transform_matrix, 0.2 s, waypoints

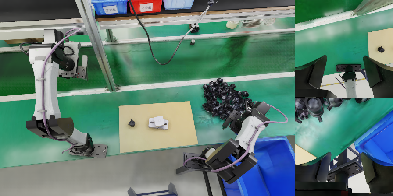R 155 -438 95, 23 -14 -96, -56 -83 -1, 71. L 274 351 300, 44 -3 -90, -1 -100 3, 87. Camera -149 -7 947, 47 3 -88, 10 -100 2
right matrix: 0.795 -0.563 0.227 0.155 -0.545 -0.827 -0.142 -0.438 0.267 -0.011 -0.964 0.095; gripper: 0.071
left matrix: 0.899 -0.005 0.438 0.274 0.009 -1.000 -0.029 0.351 0.438 0.030 -0.898 0.300; gripper: 0.087

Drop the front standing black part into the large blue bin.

right matrix: 0.840 -0.511 0.184 0.160 -0.496 -0.860 -0.122 -0.395 0.221 0.011 -0.975 0.094; gripper: 0.072
left matrix: 0.899 -0.006 0.438 0.274 0.008 -1.000 -0.029 0.351 0.438 0.030 -0.899 0.300
